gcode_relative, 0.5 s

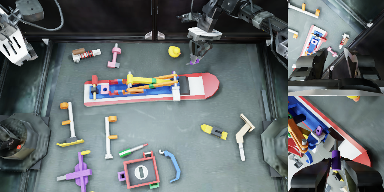R 292 -145 93, -58 29 -76, 41 -70 -58, 14. L 208 343 286, 21 -12 -97, 80 59 10, 35. Camera -127 -7 849, 35 5 -94, 3 -100 -4

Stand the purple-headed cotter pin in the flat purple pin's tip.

T1 G91 G1 X-4.5 Y17.6 Z6.8 A-9.7 B4.7 C-18.3 S0.0
T2 G91 G1 X0.0 Y0.0 Z0.0 A0.0 B0.0 C0.0 S35.5
